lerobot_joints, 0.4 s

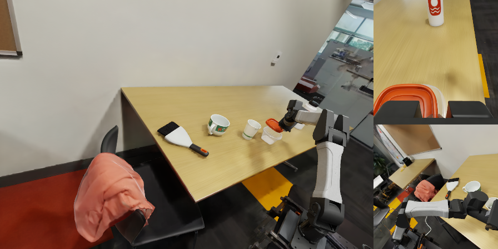R joints -57 144 116 -9 28 26, 572 294 140, 85 -2 -52, -8 -99 -10, 6. Camera -640 215 645, 71 43 -55, 65 -70 29
{"j1.pos": -57.1, "j2.pos": 143.6, "j3.pos": 115.7, "j4.pos": -8.8, "j5.pos": 28.5, "j6.pos": 26.4, "grip.pos": 9}

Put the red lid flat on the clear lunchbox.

{"j1.pos": -59.2, "j2.pos": 149.2, "j3.pos": 120.6, "j4.pos": -9.8, "j5.pos": 25.7, "j6.pos": 24.1, "grip.pos": 0}
